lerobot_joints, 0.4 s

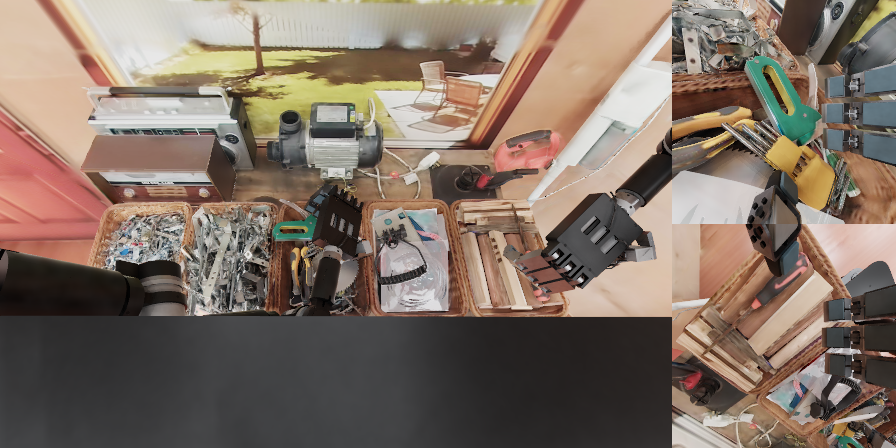R joints 124 -16 -119 -75 -43 -119 63, 289 -480 202, 38 -8 -92, 9 -99 12, 60, tips -113 -58 135, -121 -126 136, -96 -146 136, -73 -166 129. L joints -101 -104 -39 26 -74 65 -93, 414 13 72, 3 50 -87, 90 36 24, 61, tips -110 60 135, -120 127 135, -97 148 135, -73 167 127. Torso joints 109. Base. Head 0 63. Camera 42 0 864, 45 -1 -89, 0 -100 1
{"right_j1.pos": 124.0, "right_j2.pos": -15.6, "right_j3.pos": -119.2, "right_j4.pos": -75.4, "right_j5.pos": -43.3, "right_j6.pos": -119.2, "right_j7.pos": 63.1, "right_grip.pos": 53, "right_thumb_x.pos": -112.8, "right_thumb_y.pos": -58.4, "right_thumb_z.pos": 135.4, "right_index_x.pos": -120.7, "right_index_y.pos": -126.4, "right_index_z.pos": 136.2, "right_middle_x.pos": -96.1, "right_middle_y.pos": -145.7, "right_middle_z.pos": 135.7, "right_ring_x.pos": -73.0, "right_ring_y.pos": -165.8, "right_ring_z.pos": 128.7, "left_j1.pos": -101.1, "left_j2.pos": -104.0, "left_j3.pos": -38.5, "left_j4.pos": 26.0, "left_j5.pos": -74.3, "left_j6.pos": 65.1, "left_j7.pos": -93.4, "left_grip.pos": 53, "left_thumb_x.pos": -110.5, "left_thumb_y.pos": 60.2, "left_thumb_z.pos": 134.8, "left_index_x.pos": -120.2, "left_index_y.pos": 127.0, "left_index_z.pos": 134.6, "left_middle_x.pos": -96.8, "left_middle_y.pos": 148.0, "left_middle_z.pos": 135.1, "left_ring_x.pos": -73.0, "left_ring_y.pos": 167.0, "left_ring_z.pos": 127.5, "t1.pos": 109.0, "forward.pos": 0.0, "left.pos": 0.0, "turn_left.pos": 0.0, "pan.pos": 0.0, "tilt.pos": 63.0}

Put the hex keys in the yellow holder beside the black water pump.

{"right_j1.pos": 124.0, "right_j2.pos": -15.6, "right_j3.pos": -119.2, "right_j4.pos": -75.4, "right_j5.pos": -43.3, "right_j6.pos": -119.2, "right_j7.pos": 63.1, "right_grip.pos": 53, "right_thumb_x.pos": -112.8, "right_thumb_y.pos": -59.1, "right_thumb_z.pos": 134.9, "right_index_x.pos": -120.6, "right_index_y.pos": -126.2, "right_index_z.pos": 136.2, "right_middle_x.pos": -96.7, "right_middle_y.pos": -146.4, "right_middle_z.pos": 135.7, "right_ring_x.pos": -72.6, "right_ring_y.pos": -165.3, "right_ring_z.pos": 128.7, "left_j1.pos": -97.3, "left_j2.pos": -96.7, "left_j3.pos": -37.9, "left_j4.pos": 43.9, "left_j5.pos": -82.4, "left_j6.pos": 55.6, "left_j7.pos": -84.3, "left_grip.pos": 58, "left_thumb_x.pos": -110.6, "left_thumb_y.pos": 58.9, "left_thumb_z.pos": 135.7, "left_index_x.pos": -123.6, "left_index_y.pos": 131.1, "left_index_z.pos": 135.1, "left_middle_x.pos": -101.0, "left_middle_y.pos": 153.4, "left_middle_z.pos": 135.5, "left_ring_x.pos": -76.9, "left_ring_y.pos": 172.3, "left_ring_z.pos": 127.8, "t1.pos": 109.0, "forward.pos": 0.0, "left.pos": 0.0, "turn_left.pos": 0.0, "pan.pos": 0.0, "tilt.pos": 63.0}
